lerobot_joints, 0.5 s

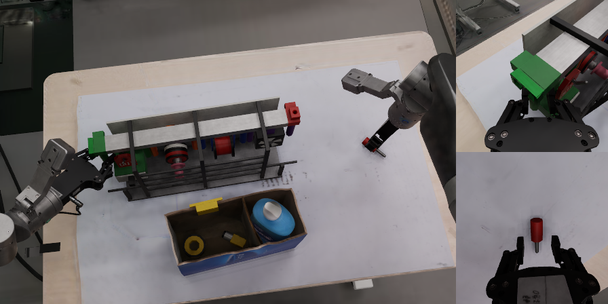R joints 65 38 -71 -42 7 48 65, 534 -390 52, 6 6 -100, 64 -77 0, 36. L joints -37 58 63 -87 -57 4 -16, 538 188 127, 67 -61 -42, -67 -74 0, 24. Camera 175 -16 1030, 35 -5 -93, -13 -99 0
{"right_j1.pos": 65.1, "right_j2.pos": 38.4, "right_j3.pos": -71.2, "right_j4.pos": -42.1, "right_j5.pos": 6.9, "right_j6.pos": 48.2, "right_j7.pos": 65.0, "right_grip.pos": 52, "left_j1.pos": -37.4, "left_j2.pos": 57.6, "left_j3.pos": 63.3, "left_j4.pos": -87.0, "left_j5.pos": -57.3, "left_j6.pos": 3.9, "left_j7.pos": -15.8, "left_grip.pos": 34}

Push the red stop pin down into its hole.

{"right_j1.pos": 63.2, "right_j2.pos": 36.4, "right_j3.pos": -70.5, "right_j4.pos": -38.3, "right_j5.pos": 7.5, "right_j6.pos": 45.6, "right_j7.pos": 62.7, "right_grip.pos": 52, "left_j1.pos": -35.6, "left_j2.pos": 63.6, "left_j3.pos": 62.4, "left_j4.pos": -91.9, "left_j5.pos": -59.2, "left_j6.pos": 2.9, "left_j7.pos": -16.1, "left_grip.pos": 34}
